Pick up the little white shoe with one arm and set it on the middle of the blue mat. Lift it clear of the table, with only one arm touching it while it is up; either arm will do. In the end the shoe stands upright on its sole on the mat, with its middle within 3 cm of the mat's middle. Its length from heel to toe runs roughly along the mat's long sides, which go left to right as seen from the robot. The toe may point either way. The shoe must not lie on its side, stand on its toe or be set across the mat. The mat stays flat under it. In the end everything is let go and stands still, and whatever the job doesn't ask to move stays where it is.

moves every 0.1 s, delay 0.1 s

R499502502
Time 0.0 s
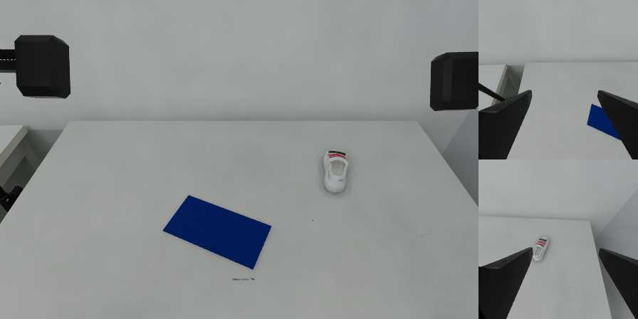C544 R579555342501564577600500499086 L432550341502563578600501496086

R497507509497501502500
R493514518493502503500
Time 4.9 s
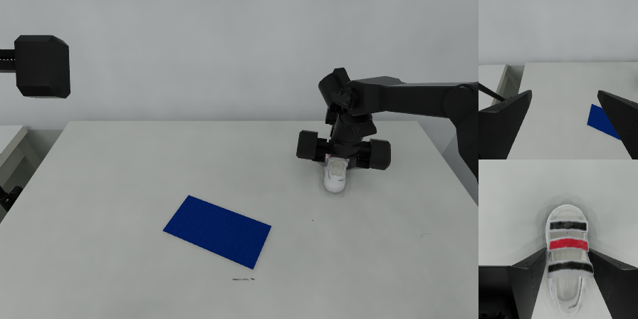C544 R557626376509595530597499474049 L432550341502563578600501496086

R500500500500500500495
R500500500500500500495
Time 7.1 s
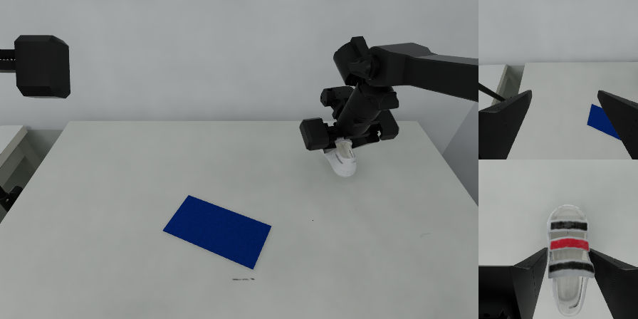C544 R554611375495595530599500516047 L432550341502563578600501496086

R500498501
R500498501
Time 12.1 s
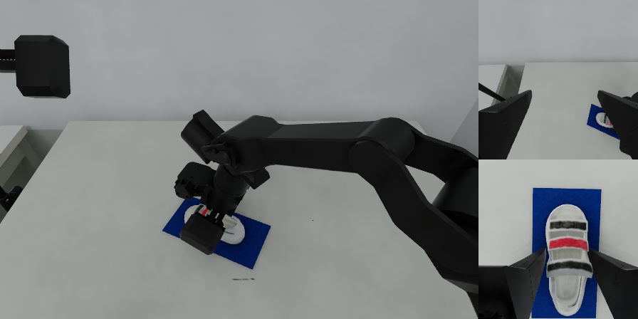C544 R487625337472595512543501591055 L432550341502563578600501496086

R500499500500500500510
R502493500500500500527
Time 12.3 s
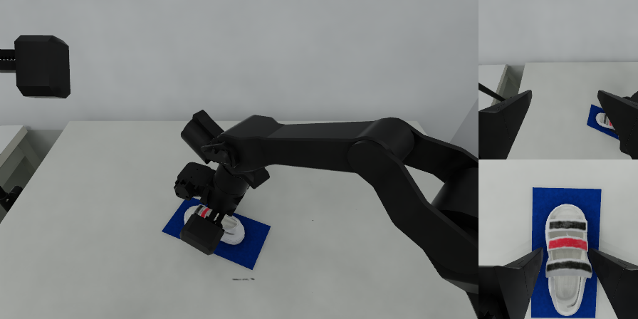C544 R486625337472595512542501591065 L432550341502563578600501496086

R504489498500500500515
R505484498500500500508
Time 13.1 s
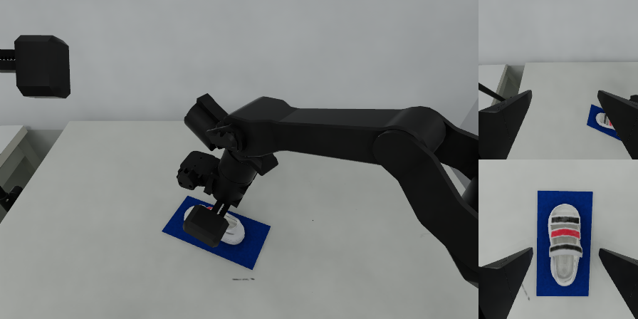C544 R489616336472595512542501591086 L432550341502563578600501496086

R505485498
R505485498
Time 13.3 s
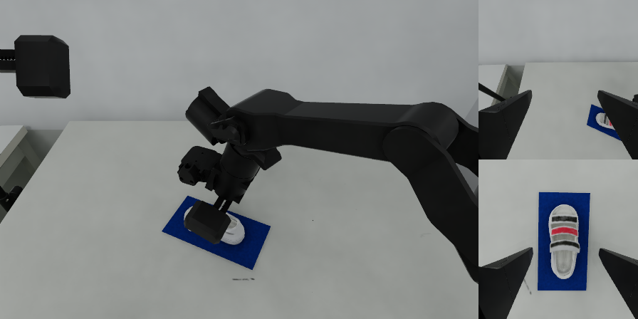C544 R490614336472595512542501591086 L432550341502563578600501496086

R503487499
R502493500
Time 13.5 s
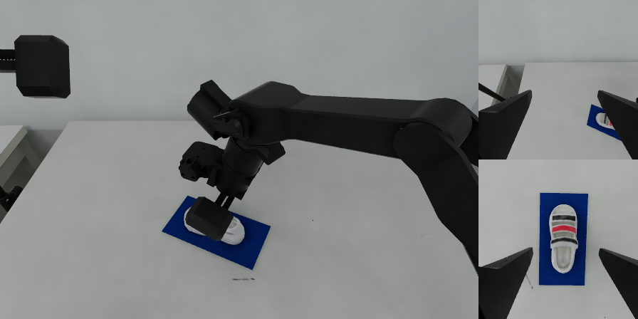C544 R491611335472595512542501591086 L432550341502563578600501496086

R501498500
hold
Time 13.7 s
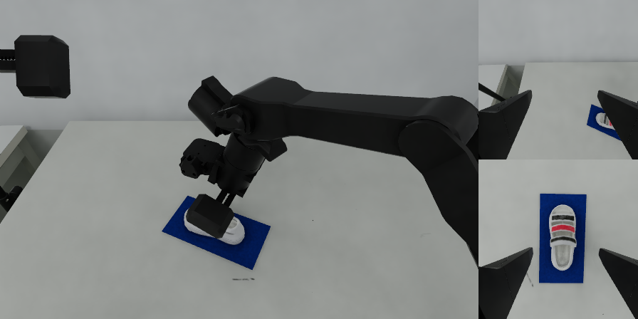C544 R491610335472595512543501590086 L432550341502563578600501496086

hold
hold
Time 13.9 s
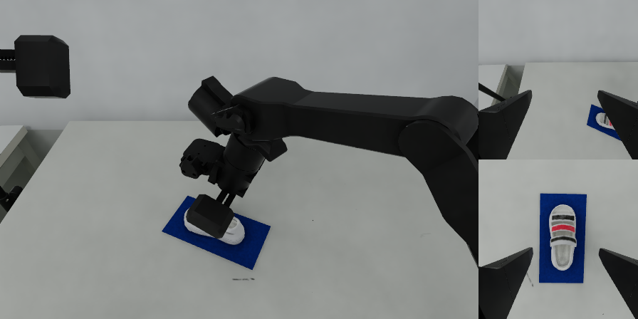C544 R491610335472595512542501591086 L432550341502563578600501496086

hold
hold
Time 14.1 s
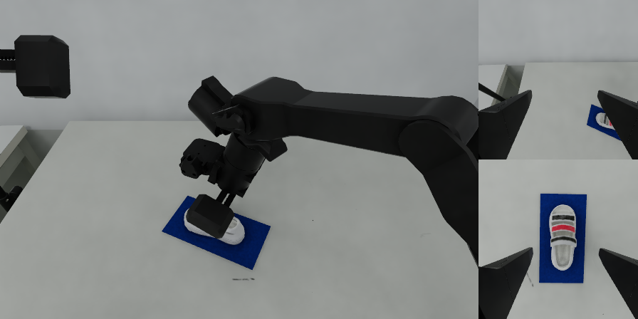C544 R491610335472595512542501591086 L432550341502563578600501496086

hold
hold
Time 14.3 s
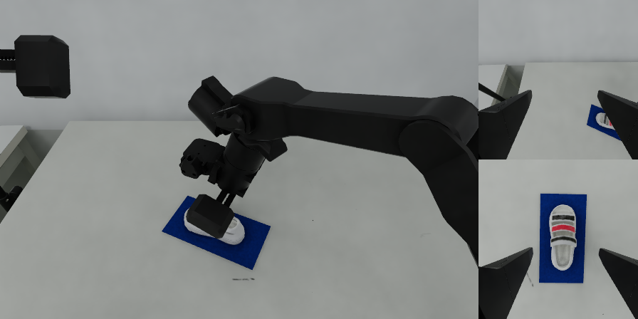C544 R491610335472595512542501591086 L432550341502563578600501496086

hold
hold
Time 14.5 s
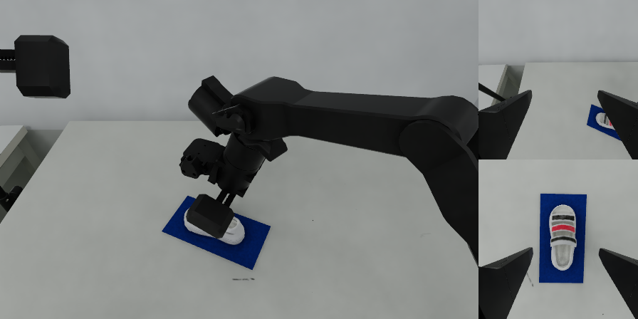C544 R491610335472595512542501591086 L432550341502563578600501496086

hold
hold
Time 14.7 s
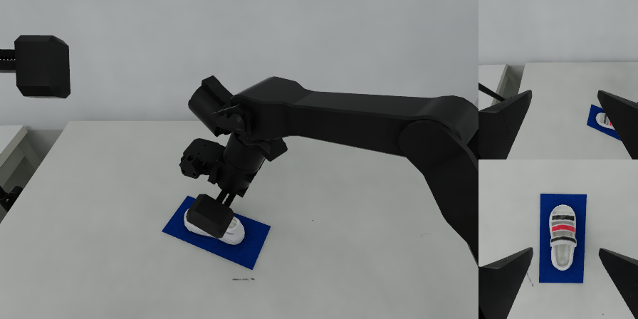C544 R491610335472595512542501591086 L432550341502563578600501496086

hold
hold
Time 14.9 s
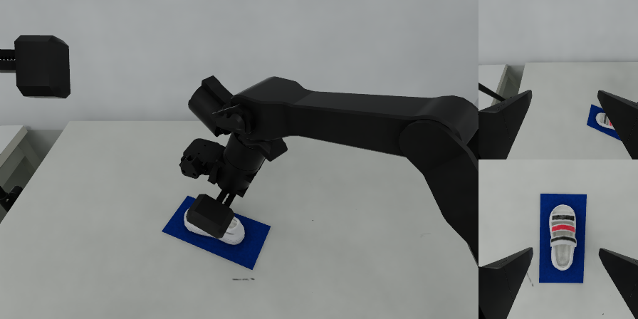C544 R491610335472595512542501591086 L432550341502563578600501496086

done
